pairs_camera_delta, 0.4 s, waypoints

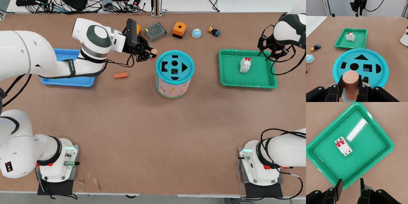R 555 -231 914, 2 36 93, 71 65 -27, 38. L 1 -233 871, 84 14 53, 6 94 -35, 30. Camera 1024, -2 -36 -93

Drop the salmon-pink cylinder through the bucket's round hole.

R: position x=+0 y=+0 z=+0 rotation rx=+0.0 ry=-0.1 rz=+0.0 grip=+1 | L: position x=+95 y=-5 z=+18 rotation rx=+0.6 ry=+8.5 rz=+0.2 grip=-30
